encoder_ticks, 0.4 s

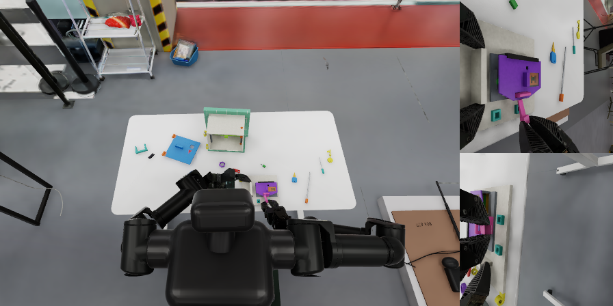R joints -12 -77 71 -140 112 -2 54, 288 -193 44, 65 14 -74, -21 98 1, 13. L joints -21 23 -49 -91 5 17 -45, 363 -125 13, 3 -86 -51, -100 -3 0, 70. Camera -122 -30 1256, 49 1 -87, 1 -100 -1
1916,1173,2857,459,3317,2023,2657,13,1809,2306,1486,1014,2100,2244,1532,70

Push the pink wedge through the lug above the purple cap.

1920,1174,2856,466,3323,2036,2666,0,1810,2305,1484,1014,2101,2243,1529,29
